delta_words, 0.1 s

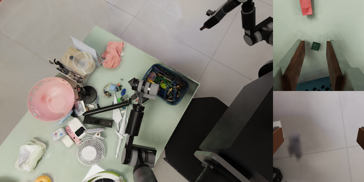R 413 988 688, -22 96 17, 67 2 74, 74. L 29 1128 285, 12 99 7, -54 0 84, 21. Camera 1146, 0 96 27, 100 0 0

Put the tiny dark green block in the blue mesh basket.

L right 1 down 4 away 1 open 1
